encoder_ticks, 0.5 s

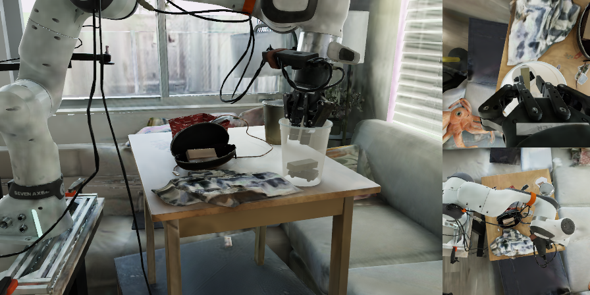R joints -1 25 -14 -81 -1 98 -38, 629 -158 103, -16 -7 -98, -42 91 0, 33. Camera 389 -972 327, 8 95 -29, 100 -8 0
2039,2332,1892,1126,2035,3161,1616,33

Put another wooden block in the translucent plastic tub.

2020,2295,1903,1182,2063,3081,1499,85
